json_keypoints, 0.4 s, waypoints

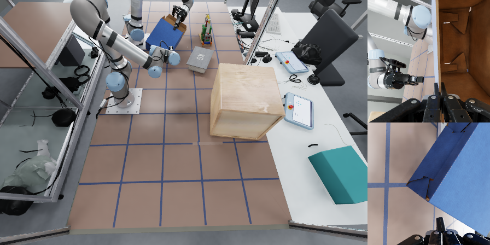R 362 -46 176, -11 84 -53, -7 53 85, 0. L 390 209 231, -45 -84 -30, -14 40 -91, 4. Camera 421 -1124 993, 3 49 -87, 100 -3 2
{"right": {"points": [374.9, -147.1, 239.1, 362.4, -51.4, 167.1, 361.1, -40.9, 184.1]}, "left": {"points": [443.1, 309.9, 266.8, 387.8, 213.5, 219.8, 391.3, 203.9, 241.5]}}

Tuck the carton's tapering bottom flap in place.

{"right": {"points": [375.0, -147.1, 239.1, 362.5, -51.4, 167.1, 361.2, -40.9, 184.1]}, "left": {"points": [452.4, 270.8, 313.7, 388.1, 193.4, 247.6, 383.8, 184.5, 265.4]}}
